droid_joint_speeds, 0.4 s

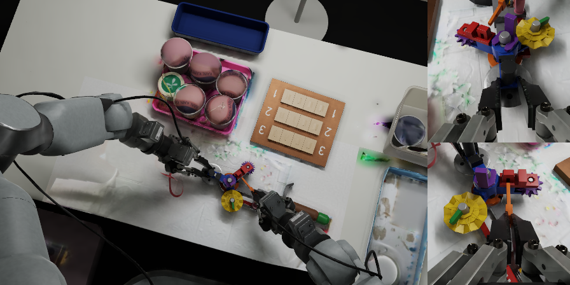R joints -65 53 -21 92 18 -15 -5, 325 -11 60, 43 55 -71, 80 -60 1, 6. L joints 8 -54 93 -55 -45 -35 34, 348 111 44, -10 -75 -66, -99 13 0, 17. Camera 142 42 1317, 22 6 -97, 26 -97 0

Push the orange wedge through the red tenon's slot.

[0.02, 0.03, -0.01, -0.03, -0.01, 0.00, 0.00, 1.00, 0.00, 0.00, 0.00, 0.00, 0.00, 0.00, 0.00, 1.00]
